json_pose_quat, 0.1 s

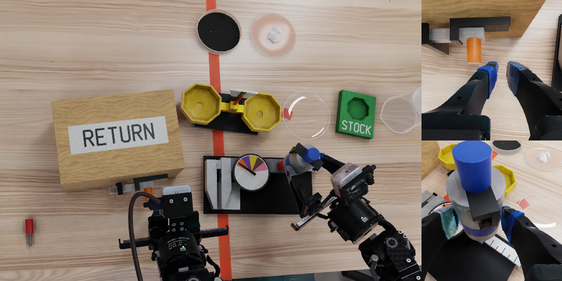R 276 -108 98, 77 50 -39, 54 -84 0, 40. L 215 110 48, 66 6 -75, 10 -100 0, 10. Camera 152 207 873, 20 -20 -96, -4 -98 20
{"right": {"position": [0.276, -0.108, 0.098], "rotation": [0.156, -0.799, -0.236, -0.530], "gripper": 0.040}, "left": {"position": [0.215, 0.110, 0.048], "rotation": [0.017, -0.934, -0.045, -0.353], "gripper": 0.010}}

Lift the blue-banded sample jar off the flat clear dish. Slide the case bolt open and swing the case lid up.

{"right": {"position": [0.260, -0.097, 0.103], "rotation": [0.166, -0.791, -0.247, -0.534], "gripper": 0.000}, "left": {"position": [0.215, 0.110, 0.049], "gripper": 0.009}}
